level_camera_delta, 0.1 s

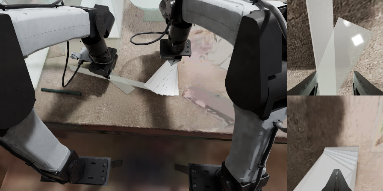R 96 485 344, 0 100 2, 100 1 -5, 0. L -146 494 307, 1 100 3, 29 -3 96, 40. Camera 525, -2 92 39, 100 3 0

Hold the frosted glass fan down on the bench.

R502511492497500499500 L498511490496500501499
